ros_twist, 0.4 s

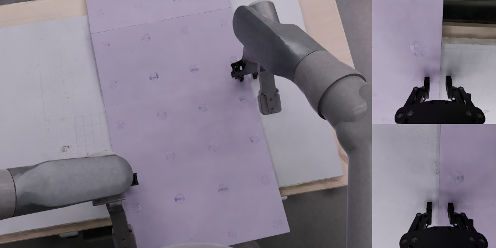R 548 -224 16, 1 0 -100, -6 100 0, 26. L 335 111 16, 14 1 -99, -5 100 0, 26. Camera 119 -4 1126, 29 -5 -96, -16 -99 0

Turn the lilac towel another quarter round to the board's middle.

right_twist: {linear: {x: -0.001, y: 0.002, z: -0.010}, angular: {x: -0.01, y: 0.00, z: 0.00}}
right_gripper: {position: 0.000}
left_twist: {linear: {x: 0.001, y: 0.000, z: -0.009}, angular: {x: 0.01, y: 0.00, z: 0.00}}
left_gripper: {position: 0.000}
